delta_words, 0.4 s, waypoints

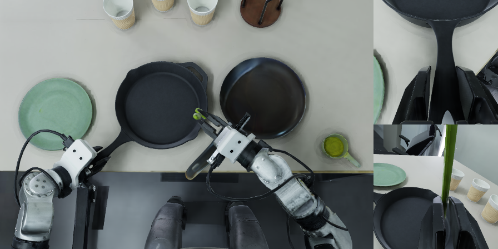R 5 685 159, -76 8 64, 61 -26 75, 6. L -210 800 100, 52 70 50, 69 0 -73, 25. Camera 865, -3 98 20, 100 3 0

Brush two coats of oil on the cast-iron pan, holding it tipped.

R left 58 down 2 away 15 tipaway 1 ccw 3 tipright 1 close 6 L right 0 tipaway 0 close 25
